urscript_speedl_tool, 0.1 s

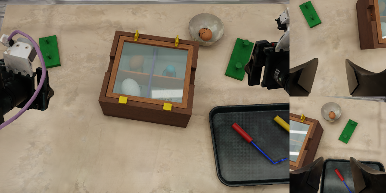R 273 587 334, -10 56 82, 99 1 12, 59. L -271 654 308, 19 65 74, 97 0 -25, 60. Camera 855, 0 92 40, 100 0 0

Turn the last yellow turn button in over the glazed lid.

speedl(in_tool([0.003, 0.003, -0.006, 0.00, 0.00, 0.00]), a=5) # right
rq_move(86) # right
speedl(in_tool([0.000, 0.000, 0.000, 0.00, 0.00, 0.00]), a=5) # left
rq_move(86) # left
